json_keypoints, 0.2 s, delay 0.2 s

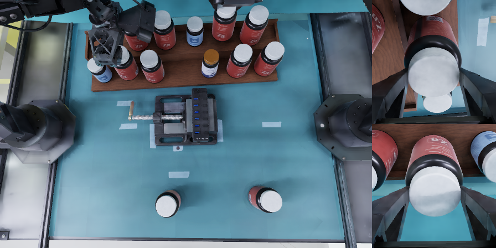R 288 -90 197, -1 -1 -100, 0 100 -1, 47. L 185 198 152, -1 2 -100, -100 6 1, 47. Camera -133 4 676, 22 3 -97, -1 -100 -3
{"right": {"points": [288.6, -88.9, 316.9, 287.9, -123.9, 197.4, 287.6, -56.9, 196.5]}, "left": {"points": [186.6, 196.1, 271.8, 152.0, 200.4, 152.2, 218.9, 196.2, 151.5]}}

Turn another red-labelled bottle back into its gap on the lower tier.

{"right": {"points": [291.4, -92.2, 299.6, 293.2, -120.2, 179.8, 286.3, -66.1, 179.4]}, "left": {"points": [187.7, 198.1, 252.7, 159.9, 197.2, 132.8, 214.3, 201.6, 132.6]}}
